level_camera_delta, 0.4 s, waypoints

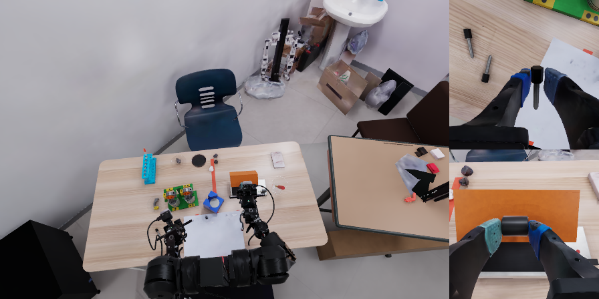R 76 1120 443, -6 41 91, 100 0 7, 24. L -257 1137 247, -19 88 44, 88 -6 48, 12. Camera 1251, -2 87 50, 100 2 0

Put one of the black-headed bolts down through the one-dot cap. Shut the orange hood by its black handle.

R502527468494500500490 L492448511515505505488
